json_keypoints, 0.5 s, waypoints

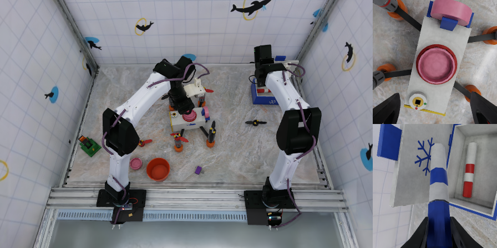R 506 -319 203, 61 -37 -70, -79 -15 -60, 19. L 343 41 187, 11 -22 -97, -91 -42 -1, 67. Camera -172 14 950, 49 2 -87, 1 -100 -2
{"right": {"points": [432.9, -274.5, 286.9, 521.3, -316.1, 214.5, 490.4, -322.2, 190.9]}, "left": {"points": [330.2, 67.0, 303.7, 303.9, 22.7, 187.0, 382.6, 59.0, 187.6]}}

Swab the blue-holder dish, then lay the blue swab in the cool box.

{"right": {"points": [461.1, -291.0, 265.6, 521.0, -346.7, 177.2, 503.8, -345.4, 167.1]}, "left": {"points": [330.3, 67.0, 303.6, 303.5, 22.5, 186.9, 382.8, 59.1, 187.5]}}
